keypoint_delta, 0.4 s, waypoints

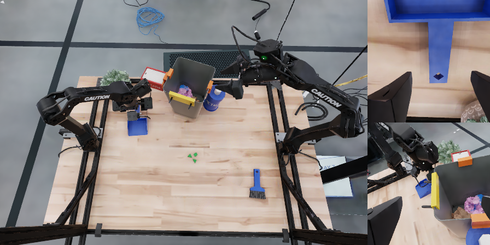R 136 665 453, -86 48 17, 32 26 91, 79. L -233 970 500, -2 97 26, -100 0 -8, 54. Camera 1031, 0 92 40, 100 0 0

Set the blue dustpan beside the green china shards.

R500500500498499496502501504 L499541511506499502498499500
